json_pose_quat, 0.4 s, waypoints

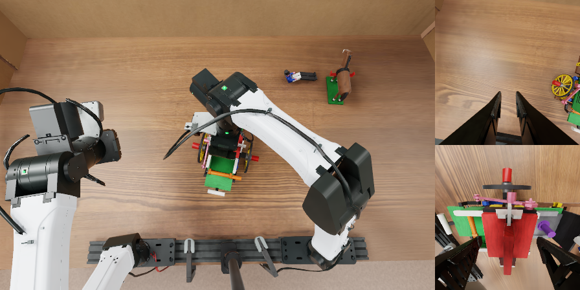R 292 0 144, -1 0 -100, 97 -23 -1, 88. L 264 291 233, 52 8 -85, 15 -99 0, 25. Camera 59 26 791, 32 0 -95, -2 -100 0
{"right": {"position": [0.292, 0.000, 0.144], "rotation": [0.004, -0.785, -0.620, 0.001], "gripper": 0.088}, "left": {"position": [0.264, 0.291, 0.233], "rotation": [0.022, -0.960, -0.073, -0.271], "gripper": 0.025}}

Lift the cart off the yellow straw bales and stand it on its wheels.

{"right": {"position": [0.292, -0.001, 0.137], "rotation": [0.001, -0.785, -0.620, 0.002], "gripper": 0.089}, "left": {"position": [0.264, 0.290, 0.233], "rotation": [0.020, -0.959, -0.072, -0.273]}}
